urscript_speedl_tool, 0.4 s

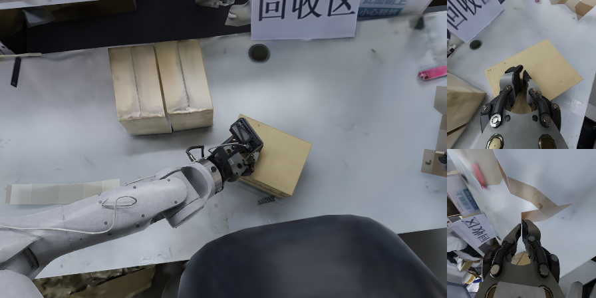R 546 872 188, -2 84 53, 4 54 -84, 1. L 78 834 198, 70 49 52, 60 1 -80, 0. Camera 969, 0 97 23, 100 0 0

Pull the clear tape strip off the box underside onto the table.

speedl(in_tool([0.000, 0.050, 0.073, 0.00, 0.00, -0.02]), a=5) # right
rq_move(186) # right
speedl(in_tool([0.000, 0.000, 0.000, 0.00, 0.00, 0.00]), a=5) # left
rq_move(255) # left
